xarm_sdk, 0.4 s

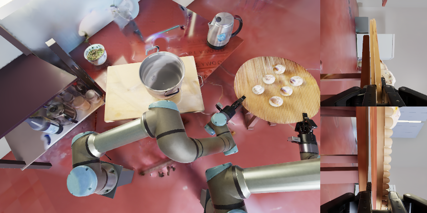R 595 -733 -60, 100 7 4, -4 0 100, 22. L 654 -399 -68, 81 -58 3, -4 0 100, 9. Camera 138 -71 884, 34 18 -92, 23 -97 -11
right.set_servo_cartesian([594.7, -732.7, -60.3, 87.5, 0.3, 94.2])
right.set_gripper_position(212)
left.set_servo_cartesian([653.9, -399.4, -67.9, 88.0, -1.1, 54.5])
left.set_gripper_position(89)

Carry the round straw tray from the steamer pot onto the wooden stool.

right.set_servo_cartesian([594.0, -734.2, -70.6, 87.5, 0.2, 94.1])
right.set_gripper_position(0)
left.set_servo_cartesian([654.3, -400.4, -78.2, 88.0, -1.1, 54.5])
left.set_gripper_position(2)
